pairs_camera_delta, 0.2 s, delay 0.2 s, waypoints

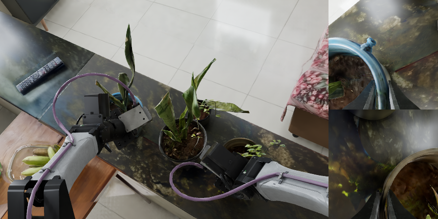R 180 174 900, 2 9 100, 53 -85 7, 8. L -91 49 967, 43 -6 90, 51 84 -19, 12. Camera 947, -17 -49 -85

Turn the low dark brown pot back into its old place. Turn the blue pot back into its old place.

R: position x=-23 y=+1 z=+4 rotation rx=+0.5 ry=-7.0 rz=-0.5 grip=-8 | L: position x=+17 y=+16 z=-20 rotation rx=+2.7 ry=+15.1 rz=+18.3 grip=-12
